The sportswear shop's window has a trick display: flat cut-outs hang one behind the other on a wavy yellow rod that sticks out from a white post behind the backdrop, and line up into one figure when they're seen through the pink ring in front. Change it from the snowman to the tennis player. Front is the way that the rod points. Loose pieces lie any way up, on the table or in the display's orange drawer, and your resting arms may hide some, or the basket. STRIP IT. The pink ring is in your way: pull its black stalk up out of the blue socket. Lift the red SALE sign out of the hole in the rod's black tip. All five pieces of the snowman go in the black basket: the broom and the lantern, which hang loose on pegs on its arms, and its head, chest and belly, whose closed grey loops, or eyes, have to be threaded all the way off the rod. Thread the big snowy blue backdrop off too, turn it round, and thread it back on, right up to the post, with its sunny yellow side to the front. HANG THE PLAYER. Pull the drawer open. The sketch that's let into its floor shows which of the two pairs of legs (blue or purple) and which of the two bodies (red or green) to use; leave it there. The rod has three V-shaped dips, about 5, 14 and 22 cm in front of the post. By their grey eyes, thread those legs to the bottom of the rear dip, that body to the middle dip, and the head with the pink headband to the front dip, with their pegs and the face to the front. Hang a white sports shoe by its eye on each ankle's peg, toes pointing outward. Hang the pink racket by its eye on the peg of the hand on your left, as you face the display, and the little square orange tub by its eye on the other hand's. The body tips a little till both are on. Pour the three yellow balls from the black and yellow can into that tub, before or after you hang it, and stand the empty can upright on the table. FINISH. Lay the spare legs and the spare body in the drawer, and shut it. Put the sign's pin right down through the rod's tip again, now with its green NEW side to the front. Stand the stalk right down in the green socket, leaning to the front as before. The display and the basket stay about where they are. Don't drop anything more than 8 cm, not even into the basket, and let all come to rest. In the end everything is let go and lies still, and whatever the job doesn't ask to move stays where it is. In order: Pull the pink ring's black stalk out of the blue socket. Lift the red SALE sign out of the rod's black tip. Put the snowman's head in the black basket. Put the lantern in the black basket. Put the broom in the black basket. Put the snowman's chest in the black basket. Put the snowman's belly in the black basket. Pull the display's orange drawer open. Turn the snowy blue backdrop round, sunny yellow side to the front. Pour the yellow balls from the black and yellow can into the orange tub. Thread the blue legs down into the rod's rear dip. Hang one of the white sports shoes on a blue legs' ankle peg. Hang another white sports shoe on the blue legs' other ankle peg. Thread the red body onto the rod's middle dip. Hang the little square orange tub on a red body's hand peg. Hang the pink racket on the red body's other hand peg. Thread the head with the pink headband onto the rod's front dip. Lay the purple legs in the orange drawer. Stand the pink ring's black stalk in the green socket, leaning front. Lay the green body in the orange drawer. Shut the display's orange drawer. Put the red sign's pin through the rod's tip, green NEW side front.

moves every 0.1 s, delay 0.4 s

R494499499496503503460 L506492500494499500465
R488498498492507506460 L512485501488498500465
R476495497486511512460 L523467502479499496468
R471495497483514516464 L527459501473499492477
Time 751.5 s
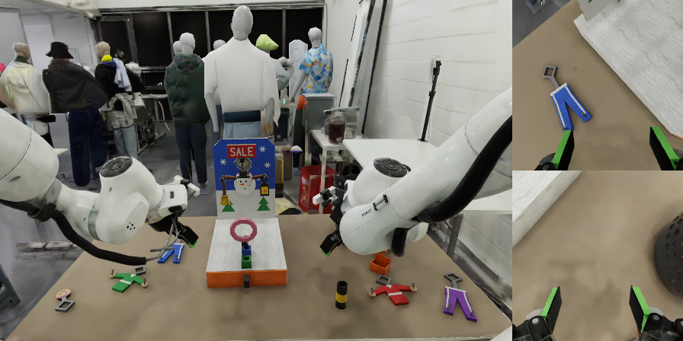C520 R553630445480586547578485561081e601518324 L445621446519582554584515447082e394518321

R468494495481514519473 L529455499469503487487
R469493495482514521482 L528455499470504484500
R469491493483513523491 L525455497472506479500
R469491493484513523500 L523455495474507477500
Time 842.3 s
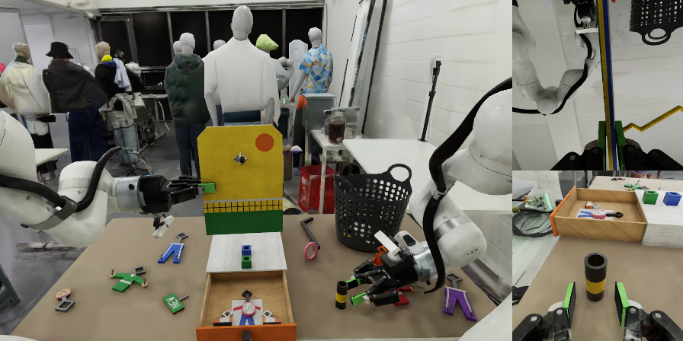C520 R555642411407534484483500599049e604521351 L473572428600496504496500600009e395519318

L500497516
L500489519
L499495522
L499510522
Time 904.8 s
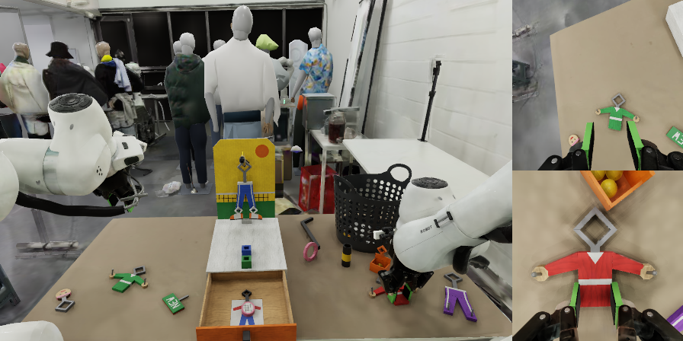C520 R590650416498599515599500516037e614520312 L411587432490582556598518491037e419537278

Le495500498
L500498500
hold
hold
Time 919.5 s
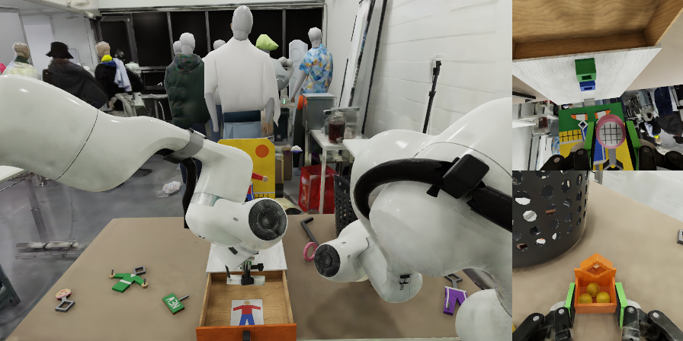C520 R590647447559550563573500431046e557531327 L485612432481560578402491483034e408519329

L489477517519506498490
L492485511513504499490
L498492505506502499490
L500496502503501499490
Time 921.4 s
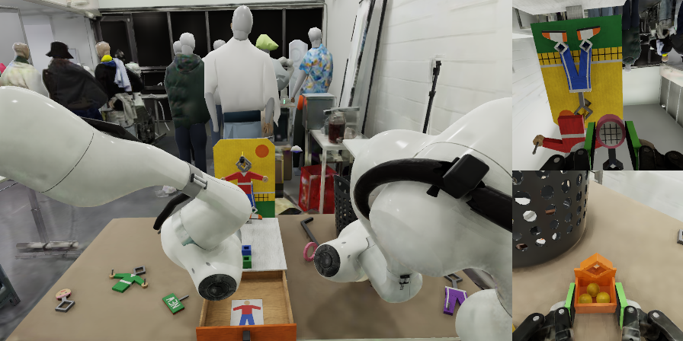C520 R590647447559550563573500431046e557531327 L475592448496500600400501496034e407519327

L502502511
L501502510
L501504508
L502505505
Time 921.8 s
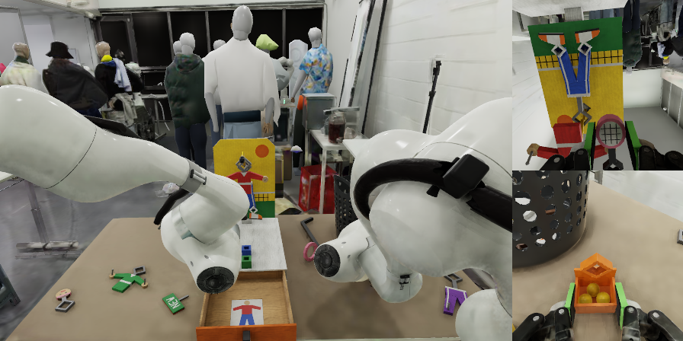C520 R590647447559550563573500431046e557531327 L474593452496502600400501496034e407519329

L504508503
L507509502
L511509502
L511508502
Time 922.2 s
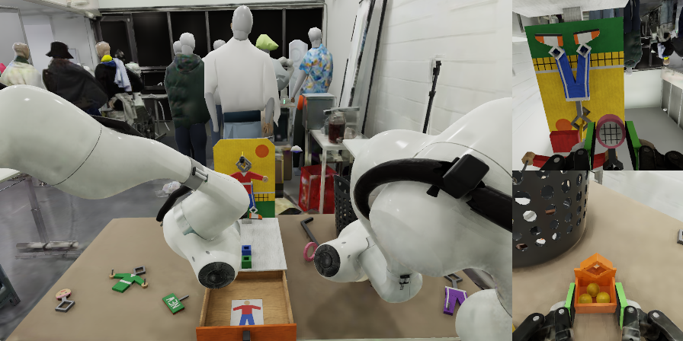C520 R590647447559550563573500431046e557531327 L474593456496502600400501496034e408520332

L509507502
L505504501
L502502501
hold
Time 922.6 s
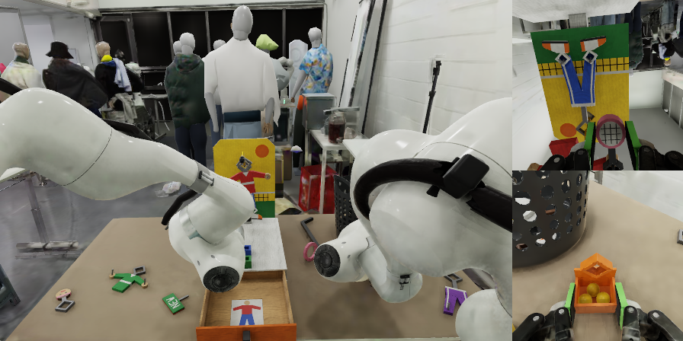C520 R590647447559550563573500431046e557531327 L477597456497502600400501496034e409520335

hold
R500487500 L500501500500500500517
R500474500 L501501500500500500517
R490466492501497498490 L501501500500500500517
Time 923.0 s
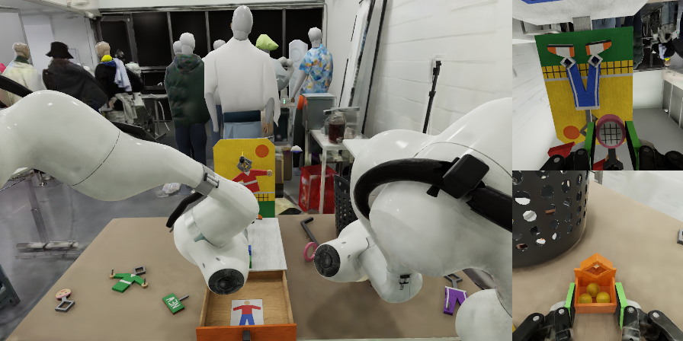C520 R590647447559550563573500431046e557531327 L479598457496502600400501496034e411521338

R481468484501493497490 L500500501500500500510
R462466480504487497490 L500500490
R451464481504483497490 L500499478
R443465489502483499490 L492502470497498500500
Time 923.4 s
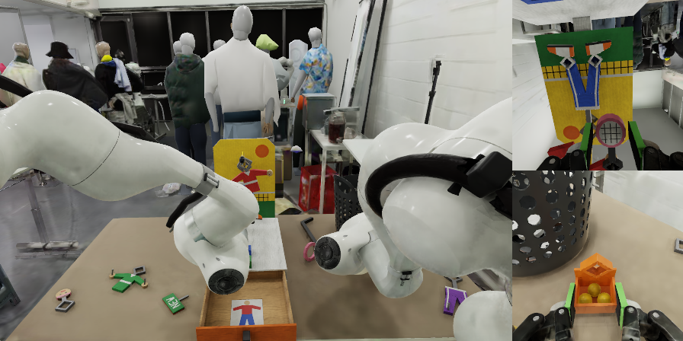C520 R589640447559549564574500432046e560529322 L479598457496502600400501496045e411521338

R444466498499485501490 L483503473495496500500
R444467508497485502490 L465512486488491499500
R444468512497485501490 L452517493484488498500
R443469512497486501490 L441520497480486497500
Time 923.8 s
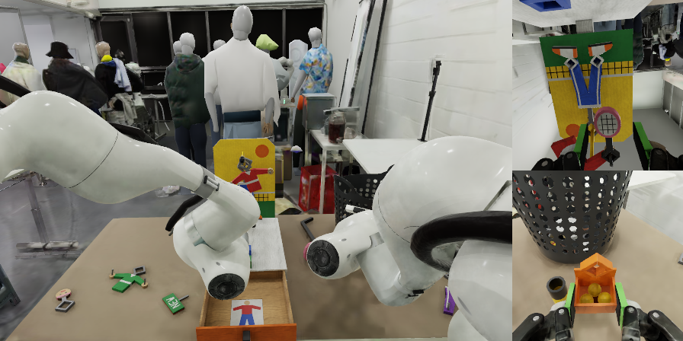C520 R571626441546543578586500449046e565530302 L479599452496503600400501496051e410520335

R442467513496486501490 L440520495480487497500
R443466513496485501490 L440521492479487496500
R444467513497484501490 L440521492479487495500
R446468512498485500490e508492520 L441520491480488495500
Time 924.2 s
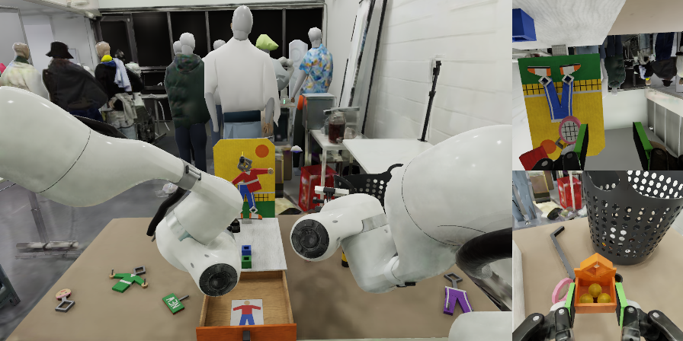C520 R547612443527545585595501469046e572529297 L463604446483520596402501482051e405519325

R449469512498486500490 L441520491481489494500
R462478509499490500490 L442520488481490493500
R474486507499493500490 L442519488481490492500
R490496502 L443518487482491492500
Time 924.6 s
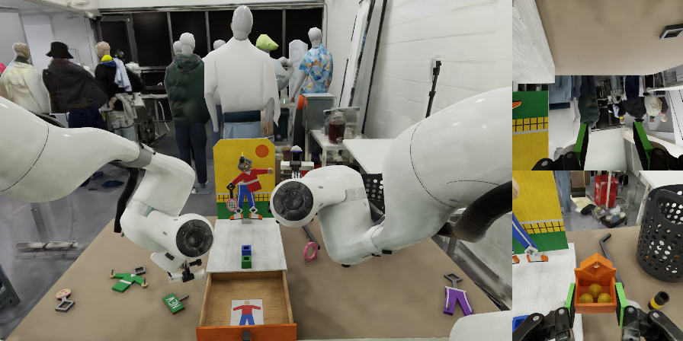C520 R522598448507548587600501492046e577524304 L438613443467548581407499463051e399519316

R497498501 L444518486483491491500
R502502500 L443518484484492490500
R501502499 L443516483485493489500
L444516481487493488500
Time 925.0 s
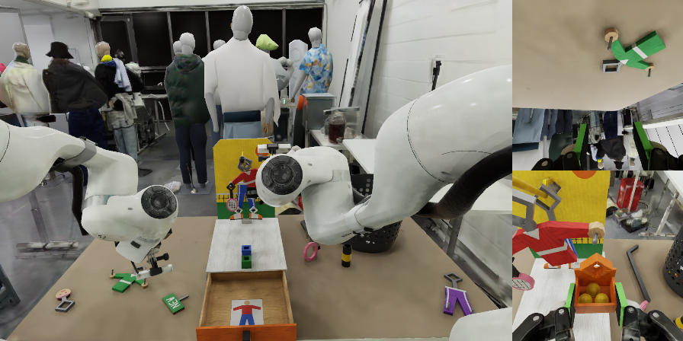C520 R508589451495549587600501506046e579522310 L413621439461571559414497448051e393520311

L445515481488493488500
L449514482489494488500
L453513483491495488500
L467508488494497491500
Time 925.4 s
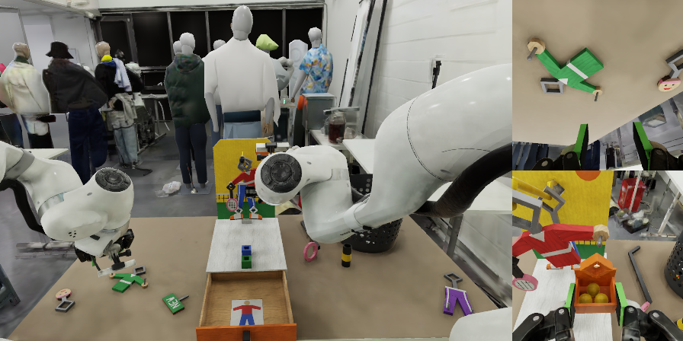C520 R507589451494549587600501506046e579522311 L388629432466587537421495438051e388520308

L478505492496498494500
L494502497498499497500
Le493502499
L502500501e494501499
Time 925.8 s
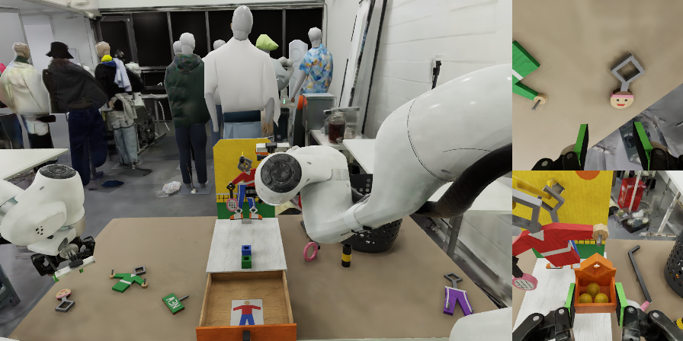C520 R507589451495549587600501506046e579522311 L367635424478595521427498432051e383522306

hold
hold
hold
hold
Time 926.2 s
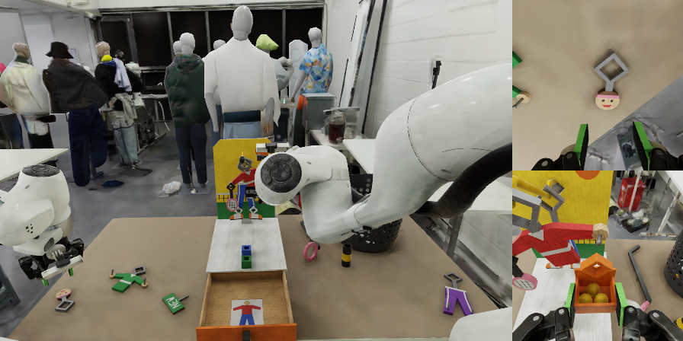C520 R507589451495549587600501506046e579522311 L363636422481597518428499431051e381522306

hold
hold
hold
hold
R501500506 L500512501
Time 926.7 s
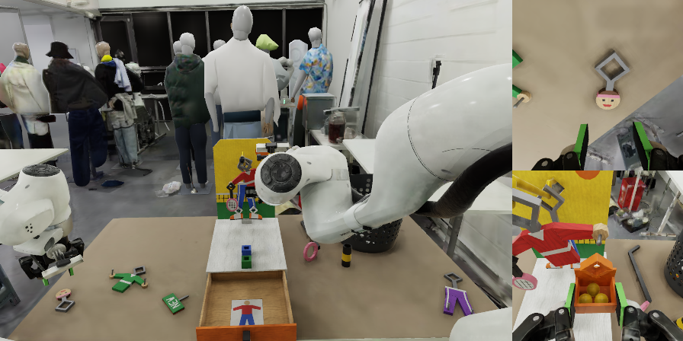C520 R507589451495549587600501506046e579522311 L363636422482597518428499431051e380522307

R502500511500501500490 L499524502
R501500515 L498529503
R499500513 L498524504
R499499511 L497517503
R500499510 L497517503
R500500509 L498510503
R500502508 L499504502
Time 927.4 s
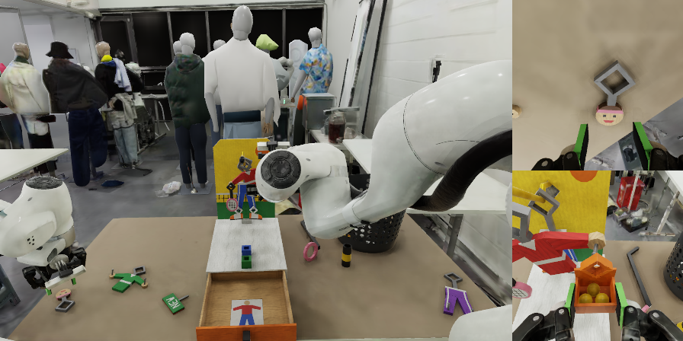C520 R508589455495550587600501505046e579521315 L363644422482597518428499431051e381520314

R498504504 L499498501
R497507502
R494509500
R493510501
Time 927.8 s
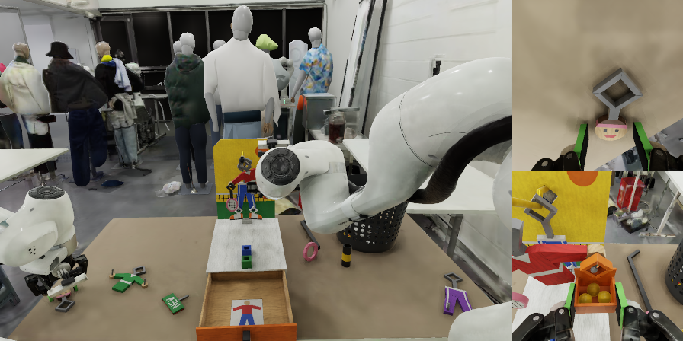C520 R508589458495550587600501505046e579521319 L363649423482597518428500431051e383520320

R493509502
R494508502
R497504501
R499502500
